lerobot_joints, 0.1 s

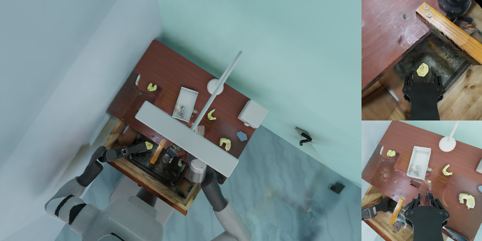R joints 66 31 -68 -104 127 49 -66, 468 -8 124, 42 33 -85, 49 -87 -9, 29. L joints 35 23 -1 -124 16 41 -46, 273 176 -82, 41 -41 -82, -71 -70 -1, 62. Camera 450 41 1199, 5 3 -100, 54 -84 0
{"right_j1.pos": 66.0, "right_j2.pos": 31.4, "right_j3.pos": -68.3, "right_j4.pos": -103.9, "right_j5.pos": 127.4, "right_j6.pos": 49.3, "right_j7.pos": -65.9, "right_grip.pos": 40, "left_j1.pos": 35.2, "left_j2.pos": 23.4, "left_j3.pos": -1.4, "left_j4.pos": -124.4, "left_j5.pos": 15.7, "left_j6.pos": 40.8, "left_j7.pos": -46.4, "left_grip.pos": 86}

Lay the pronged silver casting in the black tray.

{"right_j1.pos": 71.0, "right_j2.pos": 27.0, "right_j3.pos": -73.4, "right_j4.pos": -99.3, "right_j5.pos": 130.0, "right_j6.pos": 45.6, "right_j7.pos": -66.8, "right_grip.pos": 39, "left_j1.pos": 35.2, "left_j2.pos": 23.4, "left_j3.pos": -1.4, "left_j4.pos": -124.4, "left_j5.pos": 15.7, "left_j6.pos": 40.8, "left_j7.pos": -46.4, "left_grip.pos": 85}
